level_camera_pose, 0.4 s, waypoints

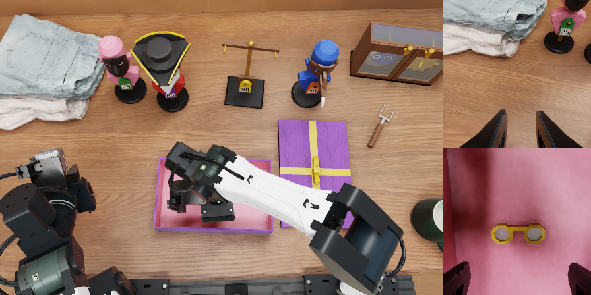R -10 833 166, 0 100 1, -8 -1 100, 68. L -293 695 193, -17 57 80, 98 -1 21, 22. Camera 899, 0 94 33, 100 0 0
R497708292500600501492499600068 L427674298483557580598499521022

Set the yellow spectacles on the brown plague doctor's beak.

R497720292499600499491500600069
